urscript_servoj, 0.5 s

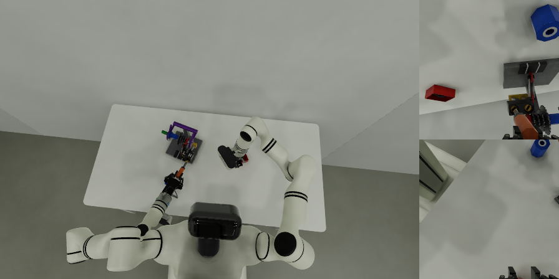R joints 75 88 -119 -67 81 97 -71, 353 -104 192, -8 12 -99, 86 52 0, 25. L joints 6 -82 166 130 -123 54 278, 290 146 184, 83 -32 -46, 40 91 9, 20. Camera 19 3 1282, 38 0 -92, 3 -100 1
servoj([1.3044, 1.5439, -2.0828, -1.1745, 1.4176, 1.6854, -1.2426]) # right
rq_move(150) # right
servoj([0.0983, -1.4322, 2.9027, 2.2629, -2.1496, 0.9380, 4.8513]) # left
rq_move(171) # left

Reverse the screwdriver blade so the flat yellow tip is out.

rq_move(146) # right
servoj([0.1283, -1.4542, 2.8639, 2.2552, -2.1643, 0.9002, 4.9107]) # left
rq_move(255) # left
